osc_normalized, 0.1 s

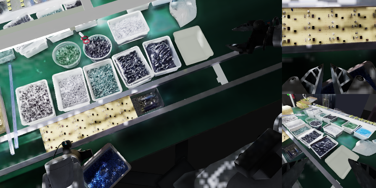R 361 -392 314, 76 33 -57, 40 -91 1, 78. L 418 348 123, 36 -12 -92, -34 -94 -1, 13. Camera 167 222 1058, 29 -23 -93, -63 -78 0

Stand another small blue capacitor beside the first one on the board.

[0.000, 0.000, 0.000, 0.000, 0.000, 0.000, -1.00, -0.090, -0.018, -0.022, 0.004, 0.017, -0.008, 0.67]
